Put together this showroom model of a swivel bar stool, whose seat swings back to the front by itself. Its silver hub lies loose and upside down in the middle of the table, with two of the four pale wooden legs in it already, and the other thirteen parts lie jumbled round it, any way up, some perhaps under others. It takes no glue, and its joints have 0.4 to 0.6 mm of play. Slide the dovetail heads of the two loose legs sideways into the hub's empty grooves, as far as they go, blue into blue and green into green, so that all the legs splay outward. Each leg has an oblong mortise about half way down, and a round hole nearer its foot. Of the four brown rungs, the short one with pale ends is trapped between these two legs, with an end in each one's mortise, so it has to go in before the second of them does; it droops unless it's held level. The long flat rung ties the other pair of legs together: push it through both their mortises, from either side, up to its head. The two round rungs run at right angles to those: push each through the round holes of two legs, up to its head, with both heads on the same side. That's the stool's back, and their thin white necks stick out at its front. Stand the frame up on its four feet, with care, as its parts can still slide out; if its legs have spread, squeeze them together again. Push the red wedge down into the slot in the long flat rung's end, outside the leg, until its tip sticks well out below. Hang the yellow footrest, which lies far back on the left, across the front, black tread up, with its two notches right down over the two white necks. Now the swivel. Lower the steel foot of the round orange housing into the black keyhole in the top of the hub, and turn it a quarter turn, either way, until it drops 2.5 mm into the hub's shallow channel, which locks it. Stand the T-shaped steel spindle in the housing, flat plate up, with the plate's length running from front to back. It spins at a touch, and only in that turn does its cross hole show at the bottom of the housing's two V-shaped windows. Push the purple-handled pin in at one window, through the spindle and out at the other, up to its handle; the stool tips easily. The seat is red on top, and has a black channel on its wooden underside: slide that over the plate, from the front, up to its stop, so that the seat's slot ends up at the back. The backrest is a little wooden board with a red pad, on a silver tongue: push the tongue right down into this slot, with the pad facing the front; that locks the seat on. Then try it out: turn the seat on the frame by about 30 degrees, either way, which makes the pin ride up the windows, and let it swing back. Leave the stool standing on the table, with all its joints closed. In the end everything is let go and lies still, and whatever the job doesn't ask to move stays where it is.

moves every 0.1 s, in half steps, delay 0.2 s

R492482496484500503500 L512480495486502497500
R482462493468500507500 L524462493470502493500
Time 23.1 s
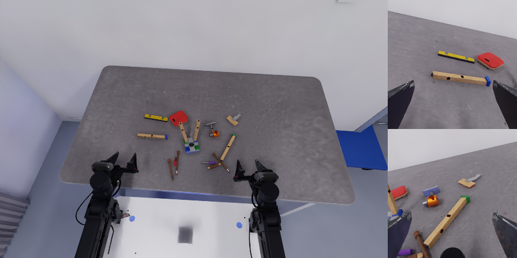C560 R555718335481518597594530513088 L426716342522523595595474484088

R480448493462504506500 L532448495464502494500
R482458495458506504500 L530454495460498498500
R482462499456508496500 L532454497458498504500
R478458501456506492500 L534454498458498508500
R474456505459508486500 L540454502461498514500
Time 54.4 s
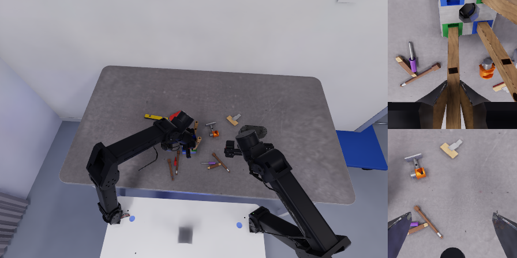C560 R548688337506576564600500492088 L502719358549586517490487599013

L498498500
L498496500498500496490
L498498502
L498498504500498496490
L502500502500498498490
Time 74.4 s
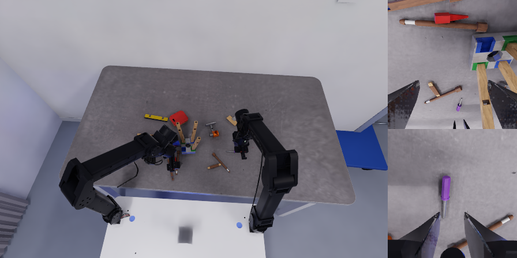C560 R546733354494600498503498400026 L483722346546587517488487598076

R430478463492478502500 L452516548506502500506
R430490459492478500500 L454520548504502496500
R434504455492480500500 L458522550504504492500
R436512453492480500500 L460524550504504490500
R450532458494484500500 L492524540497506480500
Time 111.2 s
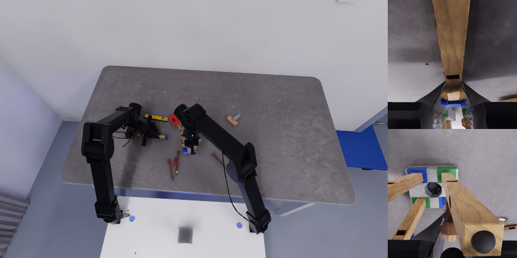C560 R491724356493600499507499400012 L454744379563578496508499600013

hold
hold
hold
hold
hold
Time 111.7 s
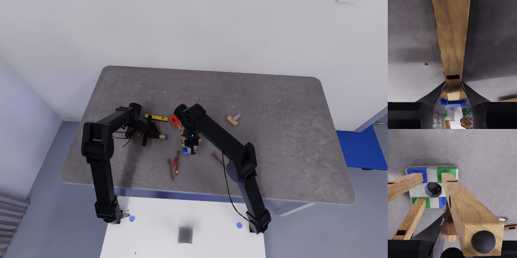C560 R491724356493600499507499400012 L454744379563578497507499600013

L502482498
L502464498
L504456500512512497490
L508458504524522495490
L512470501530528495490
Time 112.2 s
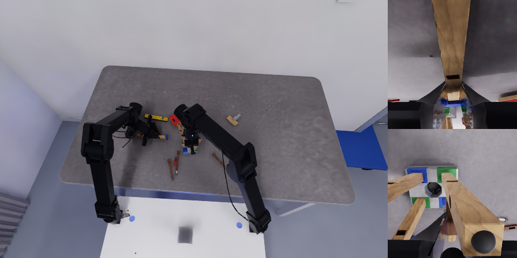C560 R491724356493600499507499400012 L455740378563578496508498600013

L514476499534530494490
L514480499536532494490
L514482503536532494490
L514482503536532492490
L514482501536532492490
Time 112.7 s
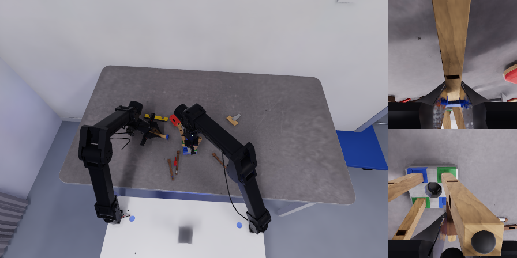C560 R491724356493600499507499400012 L458737377564577498528479594013

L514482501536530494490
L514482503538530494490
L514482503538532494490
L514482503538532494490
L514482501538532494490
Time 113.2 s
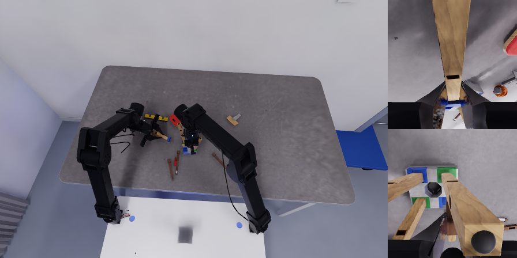C560 R491724356493600499507499400012 L461735375566575501547458578013

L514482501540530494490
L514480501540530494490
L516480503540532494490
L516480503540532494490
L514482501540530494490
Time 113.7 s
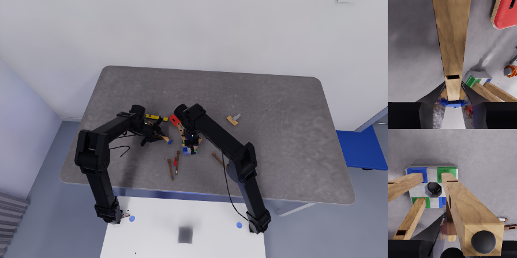C560 R491724356493600499507499400012 L464734372568573504562439550013

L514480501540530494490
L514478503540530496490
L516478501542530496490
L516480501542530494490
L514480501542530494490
